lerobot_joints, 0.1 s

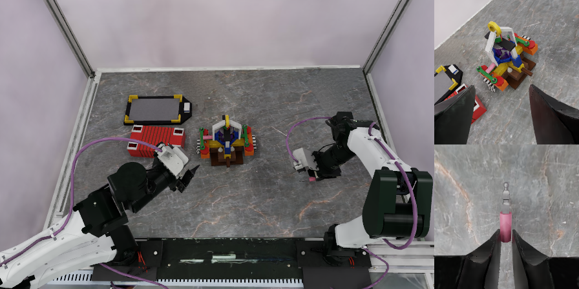R joints -3 85 55 -66 -24 -102, 221 -279 73, -7 41 -91, 99 15 -1, 11. L joints -57 35 36 -12 -15 13, 192 105 266, 74 -65 -17, -67 -69 -27, 59. Camera -172 6 956, 50 3 -86, 1 -100 -3
{"right_j1.pos": -2.6, "right_j2.pos": 85.3, "right_j3.pos": 54.6, "right_j4.pos": -65.7, "right_j5.pos": -23.5, "right_j6.pos": -102.5, "right_grip.pos": 13, "left_j1.pos": -57.1, "left_j2.pos": 34.8, "left_j3.pos": 36.4, "left_j4.pos": -11.9, "left_j5.pos": -15.4, "left_j6.pos": 12.7, "left_grip.pos": 70}

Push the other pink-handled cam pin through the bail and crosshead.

{"right_j1.pos": 4.5, "right_j2.pos": 95.7, "right_j3.pos": 72.6, "right_j4.pos": -69.5, "right_j5.pos": -25.8, "right_j6.pos": -90.8, "right_grip.pos": 0, "left_j1.pos": -57.1, "left_j2.pos": 34.8, "left_j3.pos": 36.4, "left_j4.pos": -11.9, "left_j5.pos": -15.4, "left_j6.pos": 12.7, "left_grip.pos": 71}
